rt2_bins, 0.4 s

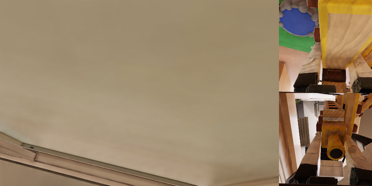R 157 -115 187, -24 93 -29, -97 -25 2, 31. L 131 -10 176, -9 25 -96, -97 -24 3, 31. Camera 521 97 952, -45 -9 -89, -19 98 0

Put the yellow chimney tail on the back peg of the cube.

0 128 129 127 127 128 127 255 128 127 129 127 128 129 255
